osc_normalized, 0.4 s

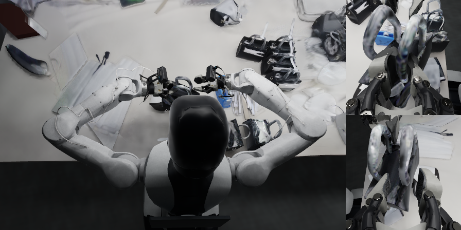R 418 -62 436, 9 95 -30, 99 -12 -6, 43. L 394 43 435, 14 -93 -34, -99 -16 3, 12. Camera -45 52 1327, 32 0 -95, -1 -100 0

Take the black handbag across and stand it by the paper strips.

[0.011, 0.099, -0.032, 0.000, 0.000, 0.000, 0.30, 0.000, 0.000, 0.000, 0.000, 0.000, 0.000, 1.00]
